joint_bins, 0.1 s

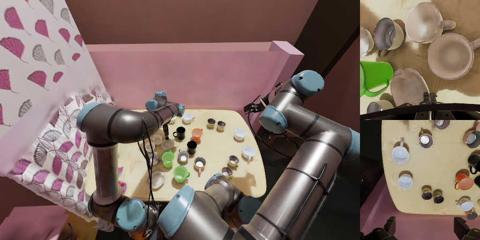R joints 44 -126 110 -95 -70 -42, 376 -318 416, 48 1 -88, 0 100 1, 88. L joints 70 -63 95 -96 -105 61, 489 138 61, -49 -10 -87, 85 18 -50, 4. Camera -129 47 932, 67 0 -74, -1 -100 -1

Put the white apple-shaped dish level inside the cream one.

128 128 128 128 128 128 255 128 127 127 129 128 128 0
